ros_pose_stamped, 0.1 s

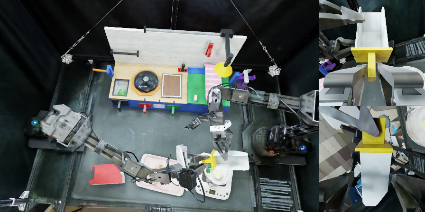R -108 -205 287, -87 -20 -44, 49 -42 -76, 57. L -126 -148 244, 31 -94 -17, -87 -21 -45, 11. Camera -230 26 990, 38 1 -93, 6 -100 1
right_pose: {position: {x: -0.1078, y: -0.2050, z: 0.2867}, orientation: {x: -0.689, y: -0.498, z: 0.486, w: 0.203}}
right_gripper: {position: 0.0575}
left_pose: {position: {x: -0.1258, y: -0.1475, z: 0.2439}, orientation: {x: 0.498, y: -0.579, z: 0.596, w: 0.246}}
left_gripper: {position: 0.0109}

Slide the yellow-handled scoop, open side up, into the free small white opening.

right_pose: {position: {x: -0.1076, y: -0.2083, z: 0.2858}, orientation: {x: -0.687, y: -0.498, z: 0.491, w: 0.196}}
right_gripper: {position: 0.0606}
left_pose: {position: {x: -0.1218, y: -0.1476, z: 0.2475}, orientation: {x: 0.499, y: -0.576, z: 0.599, w: 0.245}}
left_gripper: {position: 0.0000}
